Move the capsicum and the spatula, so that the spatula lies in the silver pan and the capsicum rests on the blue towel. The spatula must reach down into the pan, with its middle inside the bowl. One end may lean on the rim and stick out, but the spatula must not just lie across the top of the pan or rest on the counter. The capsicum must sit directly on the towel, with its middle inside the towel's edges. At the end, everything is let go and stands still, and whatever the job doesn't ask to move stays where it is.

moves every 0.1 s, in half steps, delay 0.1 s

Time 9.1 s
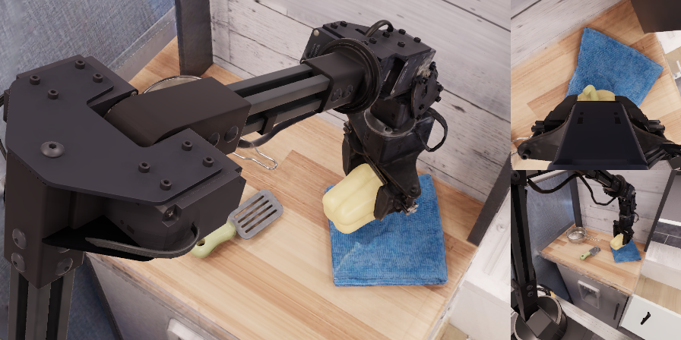C556 R529639334500600499456501590039

R518536496
R502532504
R497526506
R493514509500498502514
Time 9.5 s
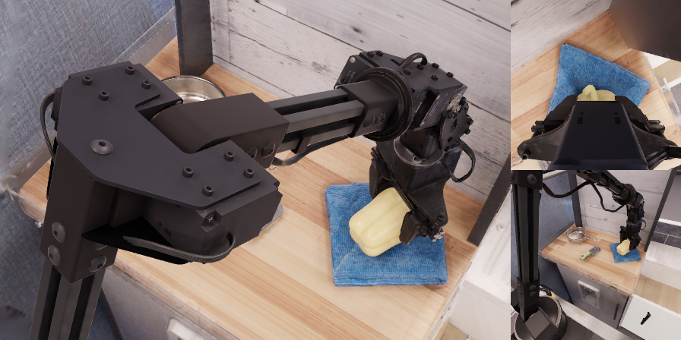C556 R534644332501600500458501591039

R493508507500498502513
R493508507500498502509
R495508507
R497496508
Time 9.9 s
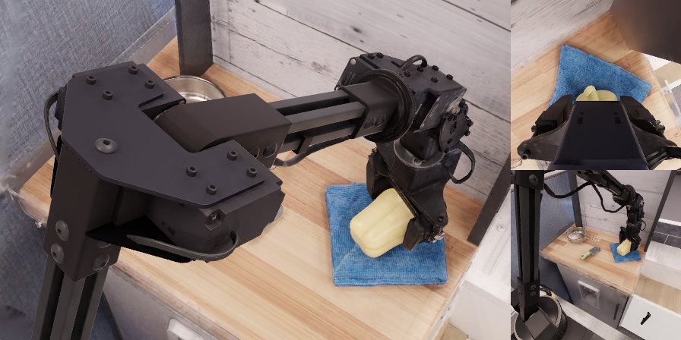C556 R534644332501600500457501590051

R497486510
R497466510
R497446510
R497446510
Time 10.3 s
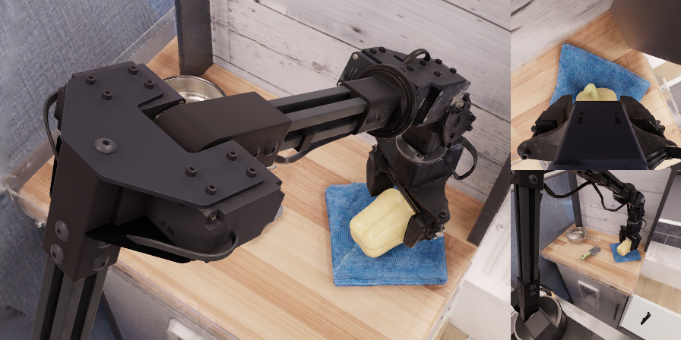C556 R534642332500600498457501590051

R497452512
R495474509
R495490509
R495498509
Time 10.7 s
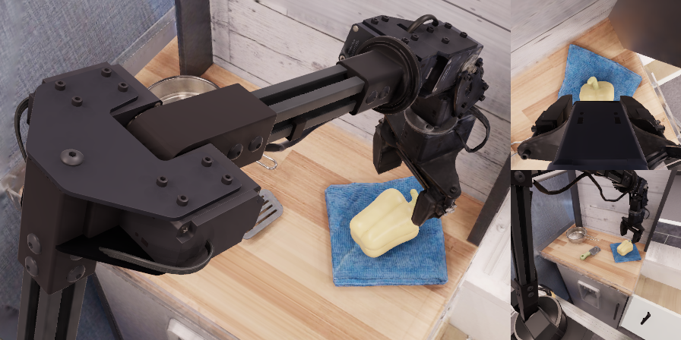C556 R534634333500600499457501590051

R495498509
R495498507
R495500507
R493500507
R495498507
R495498509
R493498509
R495500507
R495500507
R493500507
R495498509
R476498506502498502494
R458500504500496502494
R436500504500494500491
R424506501500494502494
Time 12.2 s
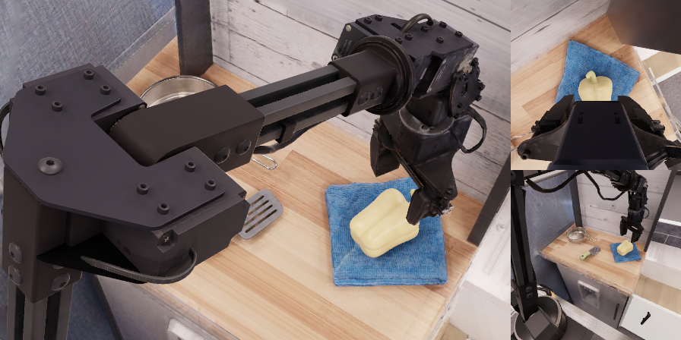C556 R532633331501600500457500590045

R422506503500492502500
R422506503500494502500
R420508501500494502500
R418508502500492502500
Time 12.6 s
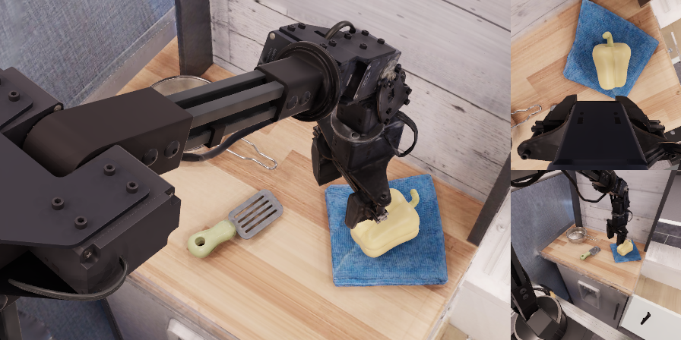C556 R519634331501600500454501589040

R420510501500492500500
R420514499500492500500
R422514499500492502500
R448510501500494502500
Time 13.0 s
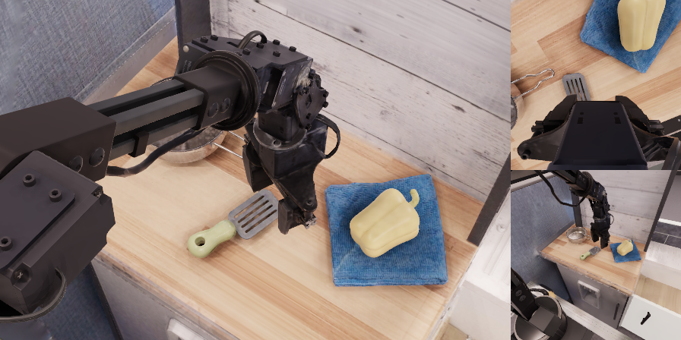C556 R505636330501600500451501587040

R460512502
R460518500500496502500
R458516500500494502500
R464514499
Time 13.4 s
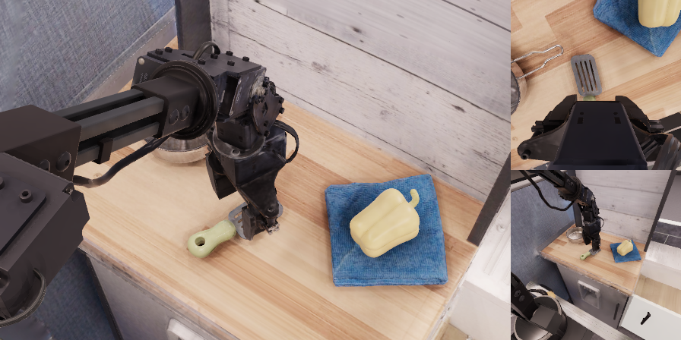C556 R498638330502600500448501585040

R470512501
R474510500
R482512502
R486516501498498502500
